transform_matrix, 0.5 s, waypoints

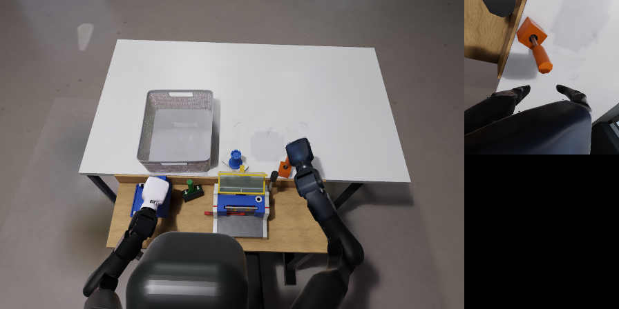R 556 -287 180, 37 -18 -91, 86 43 26, 36, tips -18 93 167, -19 146 180, -22 93 113, -40 97 114, -58 100 109. L 456 207 49, 32 28 -91, 91 -35 21, 0, tips -11 117 153, -11 145 160, 3 107 105, 22 112 108, 41 115 108. Camera 29 -47 1141, 48 -1 -88, 2 -100 2
right matrix: -0.343 0.864 0.369 0.556 0.885 0.429 -0.183 -0.287 -0.316 0.264 -0.911 0.180; gripper: 0.036; thumb: -0.018 0.093 0.167; index: -0.019 0.146 0.180; middle: -0.022 0.093 0.113; ring: -0.040 0.097 0.114; little: -0.058 0.100 0.109
left matrix: 0.263 0.911 0.317 0.456 0.894 -0.354 0.276 0.207 0.364 0.211 -0.907 0.049; gripper: 0.000; thumb: -0.011 0.117 0.153; index: -0.011 0.145 0.160; middle: 0.003 0.107 0.105; ring: 0.022 0.112 0.108; little: 0.041 0.115 0.108

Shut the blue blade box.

right matrix: -0.342 0.864 0.370 0.556 0.885 0.428 -0.183 -0.287 -0.316 0.264 -0.911 0.180; gripper: 0.042
left matrix: 0.308 0.928 0.210 0.457 0.930 -0.340 0.138 0.260 0.200 0.153 -0.968 0.053
